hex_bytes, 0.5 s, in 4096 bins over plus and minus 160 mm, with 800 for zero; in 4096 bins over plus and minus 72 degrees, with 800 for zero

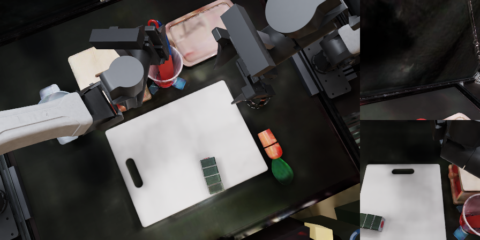R 92 491 166, -68 67 -31, -41 1 91, 73. L -61 573 319, 15 9 98, 96 -26 -13, 48. Camera 735, 0 98 19, 100 0 0

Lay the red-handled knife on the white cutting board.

80080080080080080004A800800800800800800FFF
